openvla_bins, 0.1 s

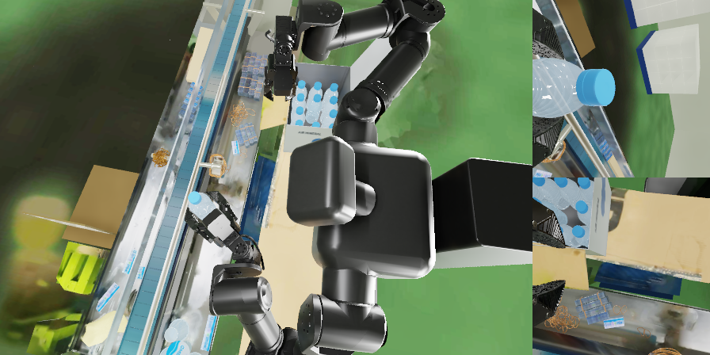R 43 -261 927, 0 36 93, -100 -1 0, 39. L -203 69 828, -63 -49 60, 73 -65 23, 62. Camera 1242, 0 -34 -94

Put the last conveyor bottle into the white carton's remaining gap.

117 135 120 129 124 115 106 140 110 136 127 131 135 58
